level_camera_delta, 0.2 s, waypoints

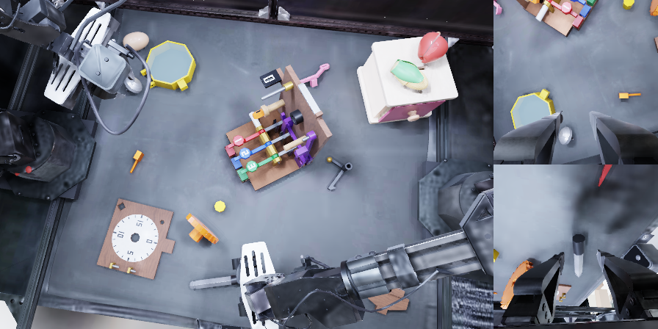R -20 677 -83, -26 96 -4, 13 0 -99, 44. L -223 507 265, 33 94 -1, -47 16 -87, 27. Camera 718, -1 97 23, 100 1 0

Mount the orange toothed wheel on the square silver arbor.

R498517502501501498501 L500500500500500500501
